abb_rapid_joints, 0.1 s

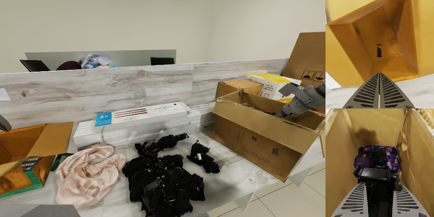R joints 50 -70 -153 -69 69 -29 49, 347 -508 209, 46 28 -85, 52 -85 0, 72. L joints -61 72 161 -51 112 -54 49, 224 719 243, 38 3 -92, -8 100 -1, 0. Base. Camera -241 24 586, 89 1 -46, 1 -100 0
T_ROB_R: MoveAbsJ [50.3,-70.3,-153.0,-69.2,69.4,-28.9,48.8], vmax, fine, tool0;
T_ROB_R: g_MoveTo 72.3;
T_ROB_L: MoveAbsJ [-61.5,71.7,160.9,-50.7,112.0,-53.7,49.2], vmax, fine, tool0;
T_ROB_L: g_MoveTo 0.0;
Set_base [0.0,0.0,0.0];

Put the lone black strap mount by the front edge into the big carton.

T_ROB_R: MoveAbsJ [49.6,-70.4,-152.9,-69.2,69.7,-28.4,48.4], vmax, fine, tool0;
T_ROB_R: g_MoveTo 35.6;
Set_base [-0.1,0.2,0.0];
